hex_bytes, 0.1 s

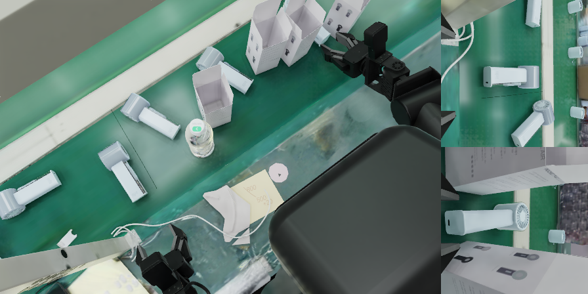R 307 905 471, -53 47 70, 80 -1 60, 49. L -150 861 -47, -45 60 66, 83 0 56, 79. Camera 950, 0 98 20, 100 0 0

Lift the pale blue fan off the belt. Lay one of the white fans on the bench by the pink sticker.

7FD7FC8008008008008AE85D80A89B80E8137EC510
